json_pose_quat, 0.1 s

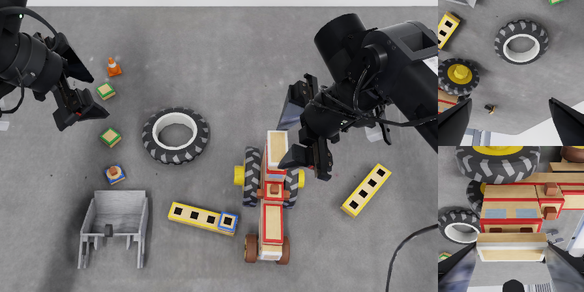R 308 -98 196, 1 46 -89, -100 4 1, 63. L 361 189 251, 24 -46 -86, 88 47 -1, 74. Camera -3 2 716, 51 0 -86, 1 -100 1
{"right": {"position": [0.308, -0.098, 0.196], "rotation": [0.165, -0.673, 0.701, 0.167], "gripper": 0.063}, "left": {"position": [0.361, 0.189, 0.251], "rotation": [0.228, 0.495, 0.827, -0.140], "gripper": 0.074}}

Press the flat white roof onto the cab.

{"right": {"position": [0.308, -0.099, 0.192], "rotation": [0.162, -0.673, 0.702, 0.164], "gripper": 0.022}, "left": {"rotation": [0.228, 0.495, 0.826, -0.140], "gripper": 0.075}}
